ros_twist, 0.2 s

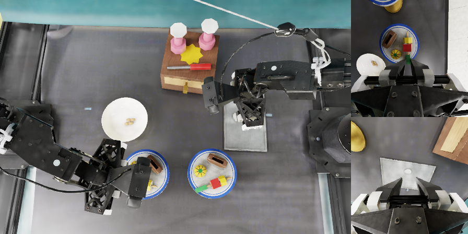R 73 -168 75, 0 2 -100, 99 15 0, 36. L -132 130 117, -4 -26 -96, -99 16 0, 10. Camera -173 1 787, 29 1 -96, 3 -100 -1

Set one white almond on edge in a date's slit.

right_twist: {linear: {x: 0.000, y: 0.000, z: -0.006}, angular: {x: 0.00, y: 0.00, z: 0.00}}
right_gripper: {position: 0.037}
left_twist: {linear: {x: 0.000, y: 0.000, z: 0.000}, angular: {x: 0.00, y: 0.00, z: 0.00}}
left_gripper: {position: 0.000}
